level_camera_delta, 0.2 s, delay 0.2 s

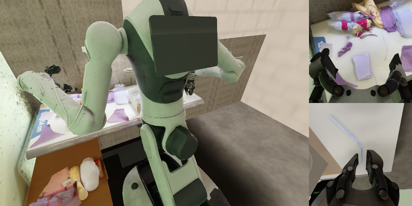R 290 615 1079, -1 100 4, 97 0 24, 17. L -531 410 766, -8 59 80, 99 -3 12, 121. Camera 629, 0 55 84, 100 0 0

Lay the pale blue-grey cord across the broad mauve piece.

R500503500500500500501
